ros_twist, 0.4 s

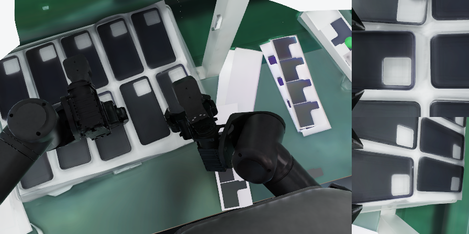R 385 -39 69, 64 5 -77, 15 -99 5, 79. L 386 165 69, 4 1 -100, 10 -99 -1, 79. Camera 183 42 865, 22 -6 -97, -27 -96 0

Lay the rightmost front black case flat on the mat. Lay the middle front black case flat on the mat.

right_twist: {linear: {x: -0.160, y: 0.052, z: 0.034}, angular: {x: 0.03, y: 0.02, z: 1.03}}
right_gripper: {position: 0.066}
left_twist: {linear: {x: -0.157, y: 0.076, z: 0.037}, angular: {x: 0.01, y: -0.02, z: 1.10}}
left_gripper: {position: 0.066}
